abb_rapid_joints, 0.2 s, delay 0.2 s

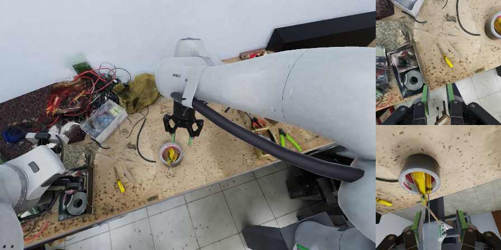R joints 41 30 -16 -98 34 103 39, 465 23 144, -47 23 -85, -46 -89 1, 57. L joints -5 -36 10 -161 1 138 23, 394 349 253, 25 -8 -97, -31 -95 -1, 30. Camera 214 77 775, 43 -13 -89, -30 -96 0
T_ROB_R: MoveAbsJ [40.9,30.0,-16.2,-98.3,33.5,102.7,38.7], vmax, fine, tool0;
T_ROB_R: g_MoveTo 56.6;
T_ROB_L: MoveAbsJ [-4.6,-36.3,10.2,-160.7,1.1,138.2,22.6], vmax, fine, tool0;
T_ROB_L: g_MoveTo 30.1;

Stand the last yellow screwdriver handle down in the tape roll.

T_ROB_R: MoveAbsJ [44.8,-2.2,-20.3,-127.7,8.9,115.6,39.3], vmax, fine, tool0;
T_ROB_R: g_MoveTo 87.2;
T_ROB_L: MoveAbsJ [-16.2,-4.0,16.7,-149.2,-6.1,148.1,59.5], vmax, fine, tool0;
T_ROB_L: g_MoveTo 29.6;
